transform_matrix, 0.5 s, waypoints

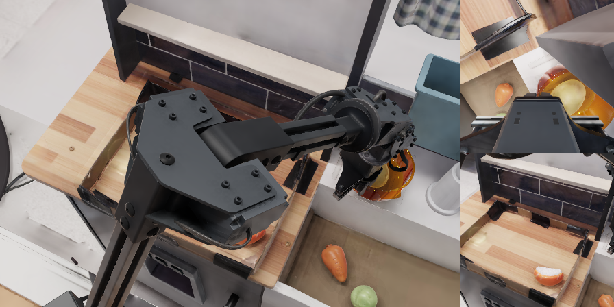R 336 -168 169, 7 -3 -100, 92 -39 7, 4. Camera 2 -149 751, 44 23 -87, 46 -89 0
matrix: 0.388 0.919 0.066 0.336 0.922 -0.387 -0.031 -0.168 -0.003 0.073 -0.997 0.169; gripper: 0.004

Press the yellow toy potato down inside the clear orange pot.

matrix: 0.387 0.920 0.066 0.336 0.922 -0.385 -0.031 -0.167 -0.003 0.073 -0.997 0.174; gripper: 0.020
